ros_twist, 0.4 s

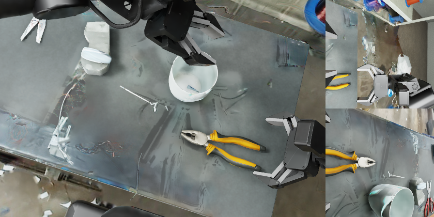R 350 -150 96, -1 72 -70, 100 3 2, 106. L 457 9 239, 1 -84 -55, -100 -1 0, 49. Camera 148 50 860, 27 1 -96, 31 -95 8

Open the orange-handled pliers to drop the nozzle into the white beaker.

finished: true
